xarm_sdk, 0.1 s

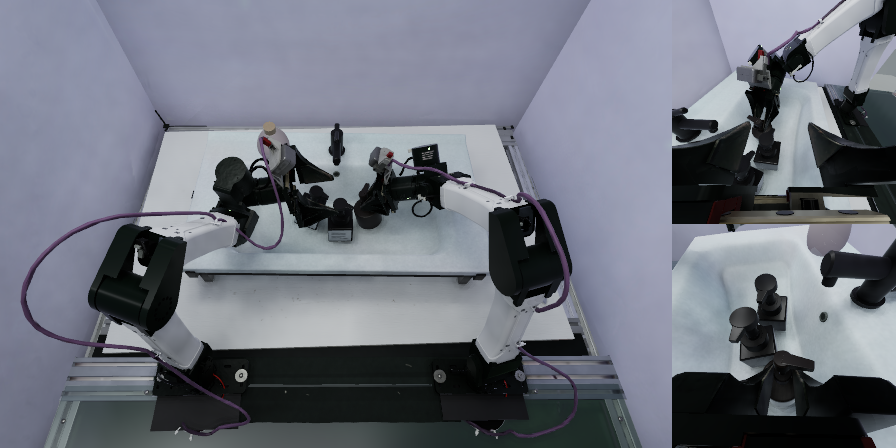R 400 -63 106, 18 90 -40, 98 -20 -2, 26. L 336 22 236, 12 -99 11, -99 -11 8, 91. Camera -112 12 854, 51 0 -86, 0 -100 0
right.set_servo_cartesian([399.7, -63.3, 105.6, -177.2, -66.2, 75.8])
right.set_gripper_position(233)
left.set_servo_cartesian([335.9, 21.9, 235.5, 35.8, -82.4, 60.7])
left.set_gripper_position(812)

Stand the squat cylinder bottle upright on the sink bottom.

right.set_servo_cartesian([410.6, -57.2, 106.4, -183.4, -67.5, 81.4])
right.set_gripper_position(133)
left.set_servo_cartesian([335.8, 21.9, 235.4, 35.8, -82.5, 60.7])
left.set_gripper_position(807)
